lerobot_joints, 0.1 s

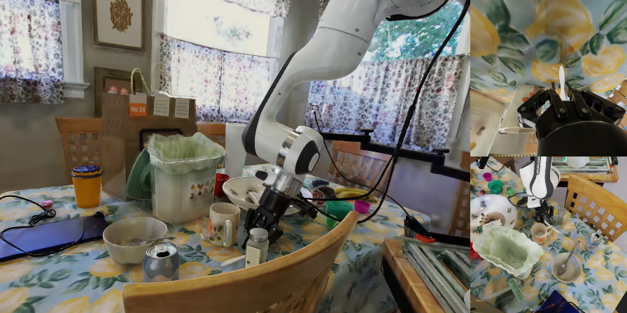R joints -32 34 5 -131 82 160 -144, 458 -198 14, 35 27 -90, -60 80 0, 31. Camera 414 460 408, 15 -96 -22, -98 -18 8
{"j1.pos": -31.6, "j2.pos": 34.1, "j3.pos": 5.4, "j4.pos": -130.5, "j5.pos": 81.9, "j6.pos": 159.9, "j7.pos": -143.7, "grip.pos": 35}

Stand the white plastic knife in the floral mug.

{"j1.pos": -31.7, "j2.pos": 34.5, "j3.pos": 5.6, "j4.pos": -130.5, "j5.pos": 82.7, "j6.pos": 160.1, "j7.pos": -144.5, "grip.pos": 0}
